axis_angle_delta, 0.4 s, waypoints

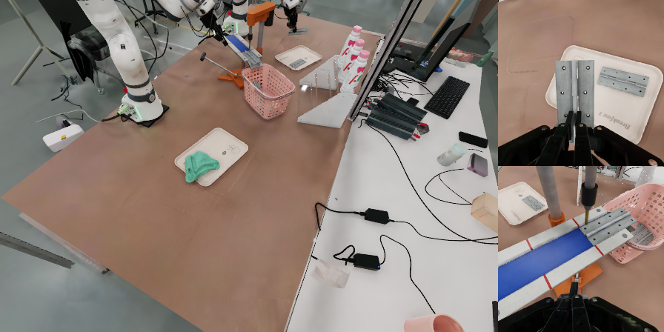R 202 -50 228, 56 20 -81, 40 -92 5, 0. L 451 432 179, 34 27 -90, 2 -96 -28, 7. Camera 845 -1154 858, -22 54 -81, 90 44 5

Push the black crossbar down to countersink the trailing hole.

right position: -9.7 -2.6 -3.5; rotation: -0.52 0.72 0.47 18.4
left position: -7.1 -6.1 5.2; rotation: 0.60 -0.07 -0.80 6.5; gripper: 0.0
